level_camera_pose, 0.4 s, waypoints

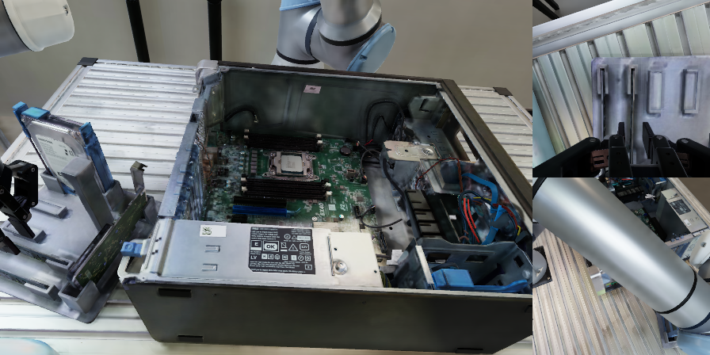R -302 394 241, 0 100 0, 30 0 95, 23. Camera 448, 6 72 69, 100 -8 0
R424599310500600500530500595023

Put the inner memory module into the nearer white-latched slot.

R424604311500600500531500595020
